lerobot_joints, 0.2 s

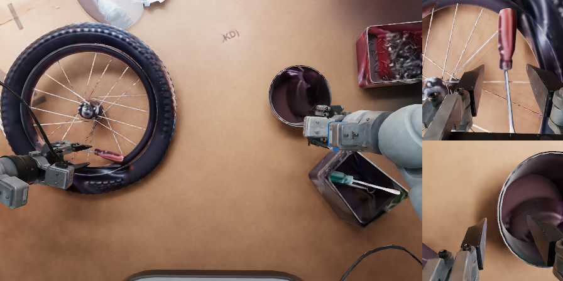R joints -58 50 2 90 -31 -13 -58, 401 -229 100, 21 26 -94, 98 0 22, 45. L joints 74 -34 -9 -88 26 -18 43, 327 303 96, 22 -44 -87, -91 23 -34, 43. Camera 294 3 847, 9 0 -100, 0 -100 0
{"right_j1.pos": -57.9, "right_j2.pos": 49.7, "right_j3.pos": 1.5, "right_j4.pos": 89.8, "right_j5.pos": -31.2, "right_j6.pos": -13.2, "right_j7.pos": -58.1, "right_grip.pos": 44, "left_j1.pos": 74.0, "left_j2.pos": -34.2, "left_j3.pos": -9.4, "left_j4.pos": -88.0, "left_j5.pos": 25.7, "left_j6.pos": -18.2, "left_j7.pos": 42.7, "left_grip.pos": 43}

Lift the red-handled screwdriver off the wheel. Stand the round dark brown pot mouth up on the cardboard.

{"right_j1.pos": -57.1, "right_j2.pos": 52.5, "right_j3.pos": -0.1, "right_j4.pos": 84.6, "right_j5.pos": -32.7, "right_j6.pos": -11.2, "right_j7.pos": -55.6, "right_grip.pos": 45, "left_j1.pos": 71.6, "left_j2.pos": -37.1, "left_j3.pos": -7.1, "left_j4.pos": -86.6, "left_j5.pos": 29.9, "left_j6.pos": -16.6, "left_j7.pos": 42.6, "left_grip.pos": 42}
